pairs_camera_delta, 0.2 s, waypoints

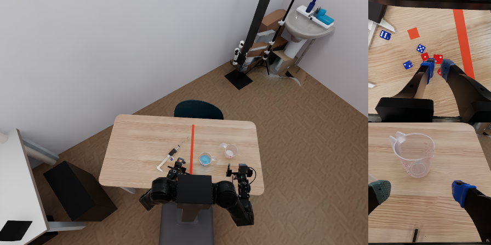R 358 291 1260, 2 -54 84, 100 1 -1, 95. L -19 323 1298, 18 5 98, 94 30 -18, 13. Camera 1347, 0 -47 -88

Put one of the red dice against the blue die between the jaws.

R: position x=+0 y=+0 z=+0 grip=+1 | L: position x=-38 y=-11 z=+8 rotation rx=+0.5 ry=-0.9 rz=+0.6 grip=-4
